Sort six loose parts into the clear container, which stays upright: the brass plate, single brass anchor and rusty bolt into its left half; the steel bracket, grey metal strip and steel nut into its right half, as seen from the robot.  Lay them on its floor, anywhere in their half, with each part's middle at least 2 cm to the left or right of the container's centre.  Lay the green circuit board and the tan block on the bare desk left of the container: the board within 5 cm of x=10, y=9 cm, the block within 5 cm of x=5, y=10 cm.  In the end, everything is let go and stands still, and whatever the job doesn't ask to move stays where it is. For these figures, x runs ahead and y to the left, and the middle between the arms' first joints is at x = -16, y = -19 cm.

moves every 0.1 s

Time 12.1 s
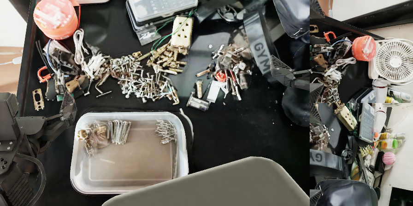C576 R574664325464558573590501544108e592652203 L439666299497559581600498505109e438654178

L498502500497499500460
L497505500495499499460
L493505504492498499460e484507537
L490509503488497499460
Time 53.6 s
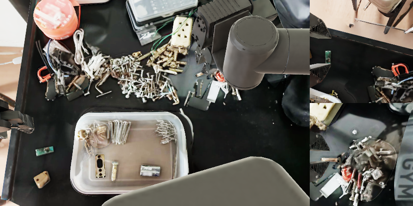C576 R532693320499600500542500409020e600612288 L423676277500600500598500521049e381593213

R501511498
R501508499
R500508500
R500509499e499511496
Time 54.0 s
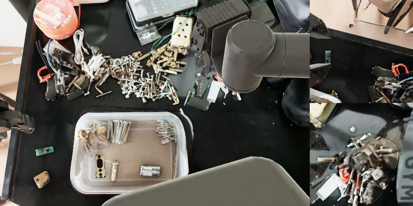C576 R532696320499600500541501409020e600613287 L423676277500600500598500521049e381593213

R500508499e499511495
R500508498
R500506499
R499505500
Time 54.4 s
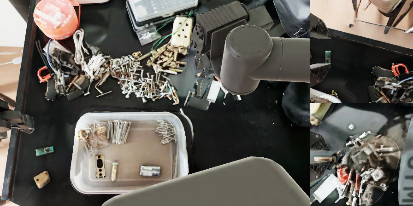C576 R532700319500600500541500409020e599616286 L423676277500600500598500521049e381593213

R499505500
R500503500
hold
hold
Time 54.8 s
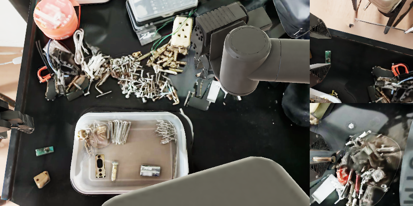C576 R532701319499600500541500409020e599617285 L423676277500600500598500521049e381593213

hold
R500500501500500500480
R500500501500500500480
R500500500500500500488
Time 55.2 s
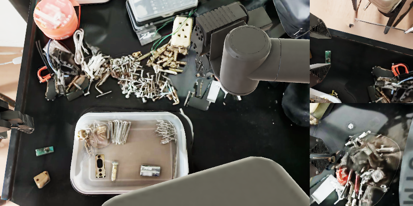C576 R532701319500600500541500409008e599617286 L423676277500600500598500521049e381593213

R500500500500500500493
R500499500500500500493
R500499500500500500493
R500491500
R500483500
R495470498501496501493
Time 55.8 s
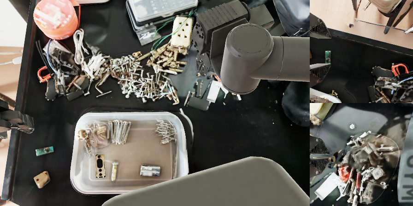C576 R532696319500600499542500409008e599615286 L423676277500600500598500521049e381593213

R491460495501492501493
R475465482502487502493
R462475469502483502493
R453489457501479502493
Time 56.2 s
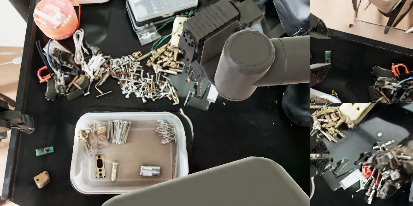C576 R521685310497600501559503419008e596611289 L423676277500600500598500521049e381593213

R452496458502478503493
R452499455502476503493
R452499456502475503493e463493515
R451499456502475502493e458490515
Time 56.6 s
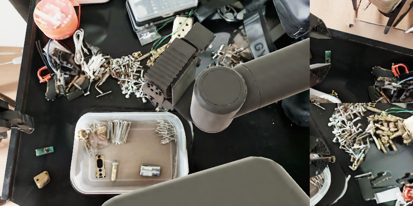C576 R503685294492600502580507440008e585612294 L423676277500600500598500521049e381593213

R453498458503475502493
R452499456502476502493
R453499457502477502493
R456507461502480502493
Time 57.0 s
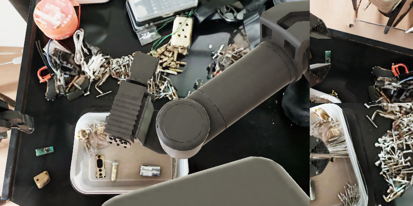C576 R484684276489599502595511471008e566611296 L423676277500600500598500521049e381593213

R460515464502483502493
R474524475501488501493e471506495
R487529486500492500493e484508495
R497527496500496499493
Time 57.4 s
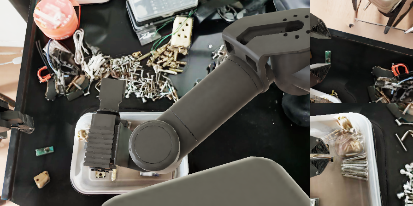C576 R472694266486599501598514490008e554614294 L423676277500600500598500521049e381593213

R500521498
R501514499
R501509499
R500504499
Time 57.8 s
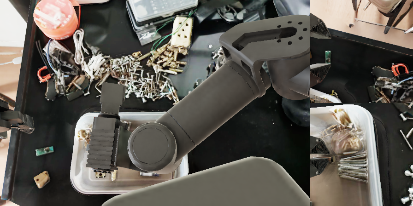C576 R472699265486599501599514491008e554617293 L423676277500600500598500521049e381593213

hold
hold
hold
R501500500500500500514
R501500500500500500513
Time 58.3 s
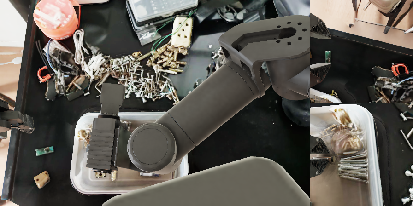C576 R472699265486599501599514491009e553617293 L423676277500600500598500521049e381593213

R500491500500499500510
R501481500
R506468509501498500500
R513460517501496499500
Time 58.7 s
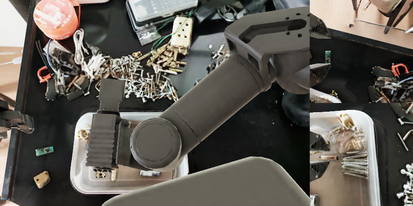C576 R473693265487599500599513493019e555614295 L423676277500600500598500521049e381593213

R527470535501493499500
R538482548501491499500
R546492555501491498500
R545496556502490498500
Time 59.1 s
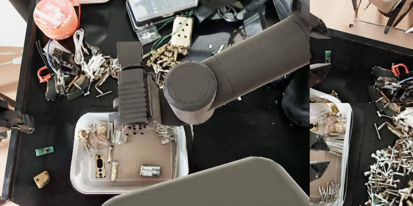C576 R489685283489599498599511510019e575602298 L423676277500600500598500521049e381593213

R547498557502490497500e546484495
R548498556502489497500e538487493
R546498555502489497500
R546498556502489497500
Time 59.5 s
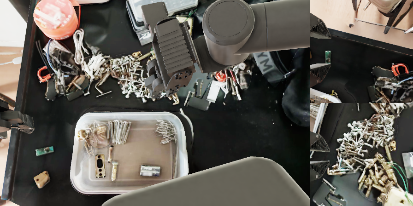C576 R505685302493600498596507527019e589596297 L423676277500600500598500521049e381593213

R547498556502489497500
R547498556501489497500
R546498554501491497500e504497499
R545498553502492497500e500501500
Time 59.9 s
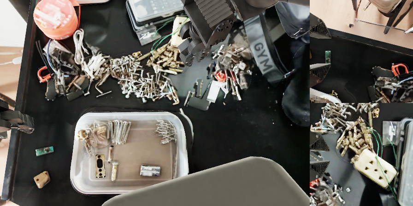C576 R526685326499600499589502546019e592592296 L423676277500600500598500521049e381593213

R535501542501495499500
R528503533501497499500
R518507522500497499500
R511510515
